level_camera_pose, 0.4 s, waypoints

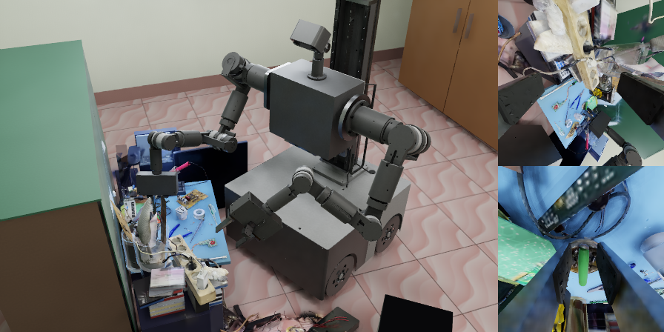R -361 1289 1567, 0 96 -26, 100 0 -1, 25. L -64 1100 1208, -74 67 -4, -67 -74 -3, 86. Base. Camera 1324, 0 56 83, 100 0 0
R410822642500596474600500499025 L484775552426567496433426497086 B500500500

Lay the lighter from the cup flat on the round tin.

R409817642499597474600500499024
